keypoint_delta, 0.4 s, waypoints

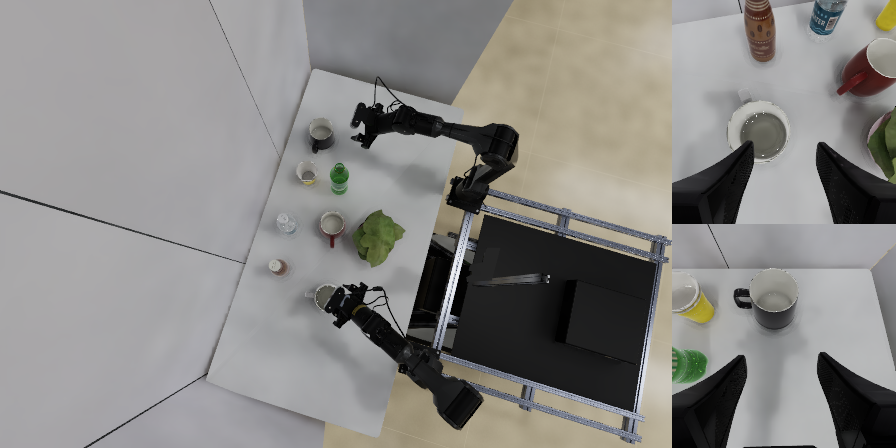R 66 1181 525, -56 79 25, 33 -6 94, 65. L 7 1201 -5, -41 84 36, 58 -7 81, 55. Camera 1351, -1 98 18, 100 1 0

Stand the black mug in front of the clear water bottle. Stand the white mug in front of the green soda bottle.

R403513552519511511515511490 L499499502498500498503501505
